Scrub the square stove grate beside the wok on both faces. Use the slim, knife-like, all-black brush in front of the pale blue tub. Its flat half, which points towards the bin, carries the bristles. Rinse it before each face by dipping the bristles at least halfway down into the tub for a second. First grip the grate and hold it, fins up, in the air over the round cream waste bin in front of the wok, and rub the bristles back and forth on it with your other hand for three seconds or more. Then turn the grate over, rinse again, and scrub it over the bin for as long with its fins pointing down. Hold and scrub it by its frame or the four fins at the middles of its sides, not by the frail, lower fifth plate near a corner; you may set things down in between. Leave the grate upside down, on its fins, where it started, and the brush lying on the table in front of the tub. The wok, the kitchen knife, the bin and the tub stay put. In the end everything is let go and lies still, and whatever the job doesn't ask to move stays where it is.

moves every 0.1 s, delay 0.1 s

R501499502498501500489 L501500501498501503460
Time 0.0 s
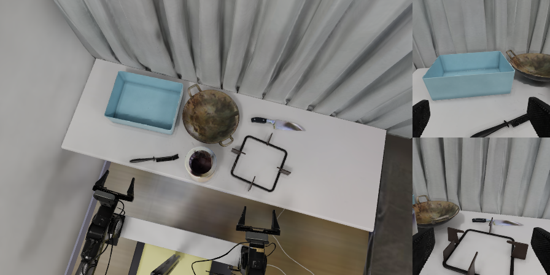C575 R554816268513503599599497487101 L419823299528512595596506472101

R503499503496501501489 L501500502495501506460
R506497507492503501494 L503500505490502512460
R508493510490504502500 L504498507487504516471
R510487513489505502500 L506498509486505519483
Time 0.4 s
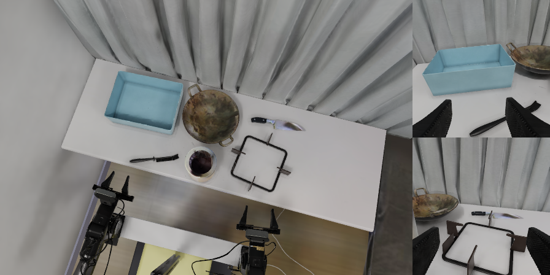C575 R555819269514511598599497486091 L419824299527521594595510470049

R511485515490505502500 L506500510486506520495
R512487517490505502500 L507502511486507520500
R513488518490505502500 L507504512485508519500
R513490520490505502500 L508505513485509519500
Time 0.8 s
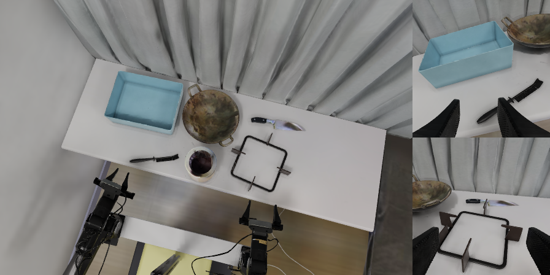C575 R559819273519528594598497482090 L421823303526543586588526460038

R514491521490505503500 L508506514485510519500
R515493522490505503500 L509508514485510517500
R516495523490505502500 L509510514484510516500
R517497524491505502500 L510512515484510515500
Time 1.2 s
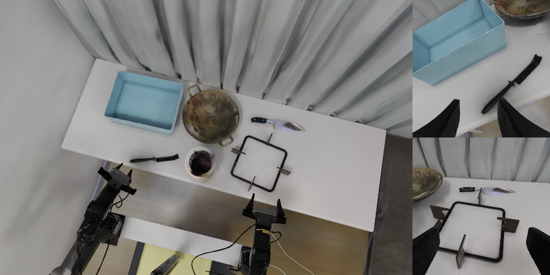C575 R563820279522542588597498477090 L424825307525562575576536445038

R518499525491505502500 L510514514484511516500
R519501525491505503500 L511516514484512515500
R520502525491505503500 L511517513483513515500
R521504525491505503500 L511519512483513514500
